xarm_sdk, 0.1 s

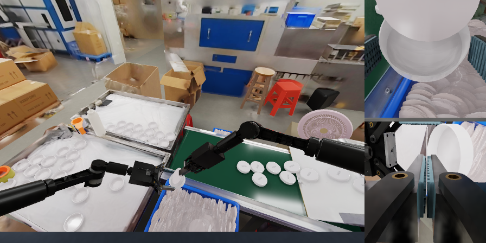R 463 7 225, -1 65 -76, 0 -76 -65, 1. L 462 46 154, -1 -92 -38, -100 0 2, 78. Base. Camera 107 0 838, 76 1 -65, 0 -100 -1
right.set_servo_cartesian([463.2, 6.7, 224.8, -139.1, 0.3, 0.4])
right.set_gripper_position(9)
left.set_servo_cartesian([461.9, 45.6, 154.4, 177.0, -67.6, -87.1])
left.set_gripper_position(781)
base.move(0.0, 0.0, 0.0)

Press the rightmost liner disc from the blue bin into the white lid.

right.set_gripper_position(0)
left.set_servo_cartesian([461.9, 45.7, 154.4, 177.2, -67.5, -87.4])
left.set_gripper_position(665)
